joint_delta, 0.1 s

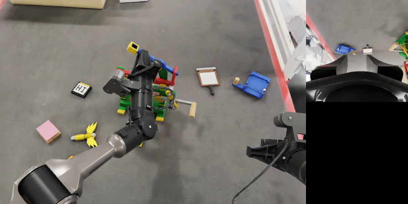R joints -1 60 -52 -1 48 1, 278 -312 231, 61 -1 -79, 3 100 1, 34. L joints -43 126 -93 -57 -54 -11, 528 10 276, 99 1 16, 13 52 -85, 15. Camera 22 -23 795, 56 0 -83, 1 -100 0

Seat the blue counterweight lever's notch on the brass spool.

R500500500500500500501 L505505513489502477485
